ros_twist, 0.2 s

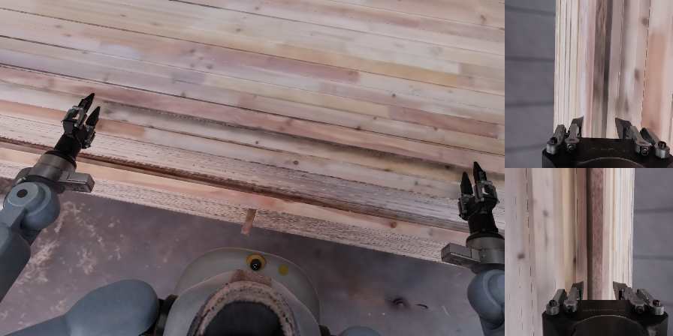R 439 -458 810, 94 0 -34, 34 0 94, 43. L 437 464 811, 94 1 -34, -34 0 -94, 46. Camera 140 8 1628, 25 5 -97, 19 -98 0

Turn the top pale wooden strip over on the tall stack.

right_twist: {linear: {x: 0.021, y: 0.003, z: -0.012}, angular: {x: -0.03, y: -0.17, z: 0.01}}
right_gripper: {position: 0.042}
left_twist: {linear: {x: 0.021, y: -0.002, z: -0.017}, angular: {x: -0.02, y: -0.16, z: -0.01}}
left_gripper: {position: 0.041}
